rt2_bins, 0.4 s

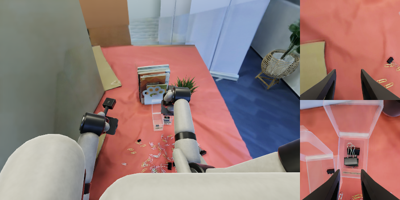R 558 -38 101, 44 6 -90, -2 -100 -8, 29. L 459 232 124, 53 -15 -84, -26 -96 0, 35. Base. Camera 65 61 693, 70 0 -71, 0 -100 0

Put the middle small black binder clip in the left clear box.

0 109 123 127 123 127 175 172 128 128 128 128 128 128 158 128 128 128
